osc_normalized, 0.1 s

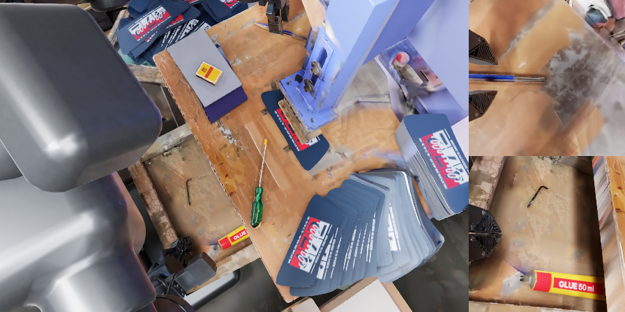R 53 -100 -71, 40 42 -82, 18 -91 -38, 0. L 531 232 34, 13 -15 -98, -77 -64 0, 33. Camera 135 -197 957, 13 21 -97, 85 -52 0

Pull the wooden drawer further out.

[-0.005, 0.004, 0.000, 0.000, 0.000, 0.000, 1.00, -0.004, -0.010, -0.013, -0.004, 0.001, -0.014, 0.36]
